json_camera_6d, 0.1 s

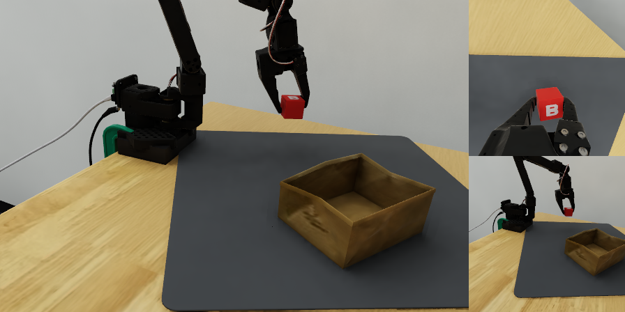R 85 -81 633, 15 87 47, 98 -19 5, 32. Camera 263, 6 -90 -43
{"arm": {"position": [0.085, -0.081, 0.633], "rotation": [-0.128, -0.450, 0.884, 0.981, -0.188, 0.046], "gripper": 0.032}}

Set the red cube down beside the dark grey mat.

{"arm": {"position": [0.068, -0.094, 0.654], "rotation": [-0.257, -0.446, 0.857, 0.955, -0.252, 0.154], "gripper": 0.000}}
